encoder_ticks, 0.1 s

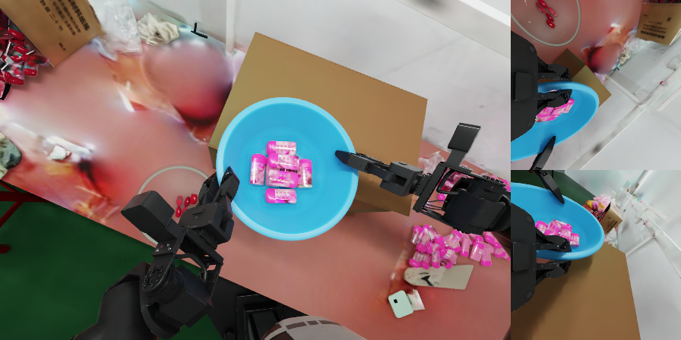R joints -60 -64 42 -124 -149 28 -55, 485 -106 419, 56 52 -64, 13 -82 -55, 17. L joints 49 92 55 -152 144 -12 53, 446 179 425, 79 -26 -56, 12 -82 56, 18. Camera 350 185 910, 20 -15 -97, -6 -99 14
1369,1318,2531,639,356,2368,1425,17,2602,3089,2673,316,3687,1914,2656,18

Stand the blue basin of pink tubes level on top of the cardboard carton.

1364,1320,2531,662,359,2379,1428,0,2605,3133,2673,346,3706,1905,2634,0
